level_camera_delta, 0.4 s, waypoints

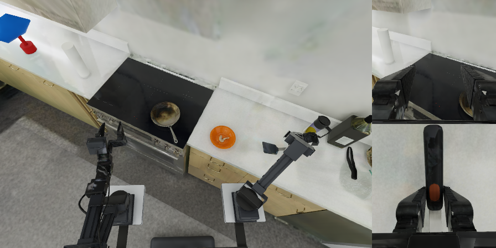R 673 1134 444, 36 93 -1, -5 1 -100, 25. L -317 767 414, -8 4 100, 100 -3 8, 66. Camera 1205, 1 88 48, 100 -2 0

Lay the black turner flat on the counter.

R529546472499507501475 L500500500
